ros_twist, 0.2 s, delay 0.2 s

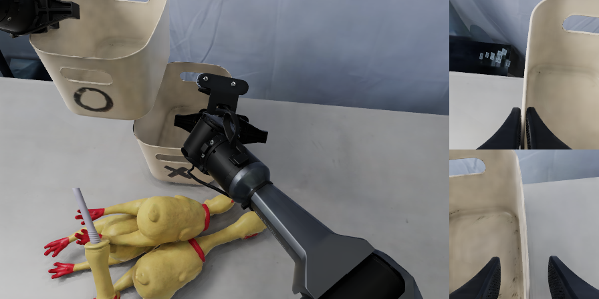R 531 41 139, 75 0 -66, -6 -100 -7, 42. L 543 327 335, 74 0 -67, 5 -100 6, 3. Camera 71 -16 651, 61 8 -79, 12 -99 0

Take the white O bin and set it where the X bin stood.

right_twist: {linear: {x: -0.029, y: -0.031, z: 0.128}, angular: {x: -0.02, y: -0.03, z: -0.02}}
right_gripper: {position: 0.043}
left_twist: {linear: {x: 0.000, y: 0.000, z: 0.000}, angular: {x: 0.00, y: 0.00, z: 0.00}}
left_gripper: {position: 0.000}
